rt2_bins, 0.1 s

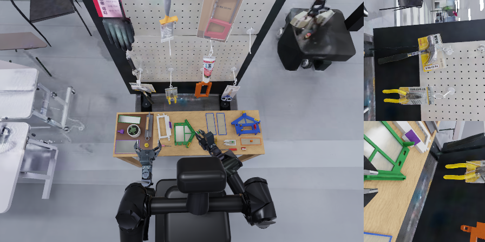R 385 -67 139, 76 44 -49, 50 -86 0, 19. L 325 231 281, 100 1 -8, 1 -100 -4, 107. Camera 63 48 1354, 32 -1 -95, -3 -100 0

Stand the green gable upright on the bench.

0 129 131 124 126 129 129 209 128 128 128 128 128 128 0
